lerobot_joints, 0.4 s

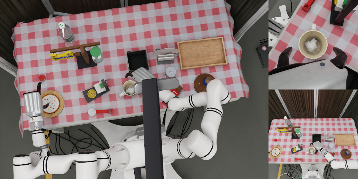R joints 54 -92 15 -102 -34 47 -38, 353 -2 102, -24 44 -87, 87 49 1, 97, tips 4 44 129, 4 157 137, -8 89 82, -26 88 79, -46 93 78. L joints -7 -68 -3 -88 82 87 5, 353 436 215, 53 -25 -81, 85 9 52, 103, tips -4 36 131, -5 155 139, 9 85 83, 27 86 78, 45 93 75. Camera 37 37 1814, 17 -2 -99, -14 -99 0
{"right_j1.pos": 53.8, "right_j2.pos": -91.9, "right_j3.pos": 14.8, "right_j4.pos": -102.3, "right_j5.pos": -34.3, "right_j6.pos": 46.5, "right_j7.pos": -37.8, "right_grip.pos": 94, "right_thumb_x.pos": 4.0, "right_thumb_y.pos": 44.3, "right_thumb_z.pos": 129.4, "right_index_x.pos": 4.1, "right_index_y.pos": 156.8, "right_index_z.pos": 136.9, "right_middle_x.pos": -8.1, "right_middle_y.pos": 88.6, "right_middle_z.pos": 82.1, "right_ring_x.pos": -26.3, "right_ring_y.pos": 87.9, "right_ring_z.pos": 78.9, "right_little_x.pos": -45.6, "right_little_y.pos": 93.0, "right_little_z.pos": 77.8, "left_j1.pos": -6.6, "left_j2.pos": -67.7, "left_j3.pos": -3.2, "left_j4.pos": -88.3, "left_j5.pos": 82.4, "left_j6.pos": 86.7, "left_j7.pos": 5.4, "left_grip.pos": 100, "left_thumb_x.pos": -4.2, "left_thumb_y.pos": 36.0, "left_thumb_z.pos": 130.7, "left_index_x.pos": -5.3, "left_index_y.pos": 154.6, "left_index_z.pos": 139.5, "left_middle_x.pos": 9.1, "left_middle_y.pos": 85.2, "left_middle_z.pos": 82.6, "left_ring_x.pos": 26.9, "left_ring_y.pos": 86.3, "left_ring_z.pos": 78.0, "left_little_x.pos": 45.4, "left_little_y.pos": 92.6, "left_little_z.pos": 75.1}

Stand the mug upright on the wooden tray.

{"right_j1.pos": 52.5, "right_j2.pos": -98.1, "right_j3.pos": 13.6, "right_j4.pos": -96.5, "right_j5.pos": -37.6, "right_j6.pos": 46.8, "right_j7.pos": -37.0, "right_grip.pos": 100, "right_thumb_x.pos": 4.0, "right_thumb_y.pos": 44.3, "right_thumb_z.pos": 129.4, "right_index_x.pos": 4.1, "right_index_y.pos": 156.8, "right_index_z.pos": 136.9, "right_middle_x.pos": -8.1, "right_middle_y.pos": 88.6, "right_middle_z.pos": 82.1, "right_ring_x.pos": -26.3, "right_ring_y.pos": 87.9, "right_ring_z.pos": 78.9, "right_little_x.pos": -45.6, "right_little_y.pos": 93.0, "right_little_z.pos": 77.8, "left_j1.pos": -6.6, "left_j2.pos": -67.7, "left_j3.pos": -3.2, "left_j4.pos": -88.3, "left_j5.pos": 82.4, "left_j6.pos": 86.7, "left_j7.pos": 5.4, "left_grip.pos": 100, "left_thumb_x.pos": -4.2, "left_thumb_y.pos": 35.9, "left_thumb_z.pos": 130.7, "left_index_x.pos": -5.3, "left_index_y.pos": 154.6, "left_index_z.pos": 139.5, "left_middle_x.pos": 9.1, "left_middle_y.pos": 85.2, "left_middle_z.pos": 82.6, "left_ring_x.pos": 26.9, "left_ring_y.pos": 86.3, "left_ring_z.pos": 78.0, "left_little_x.pos": 45.4, "left_little_y.pos": 92.6, "left_little_z.pos": 75.1}
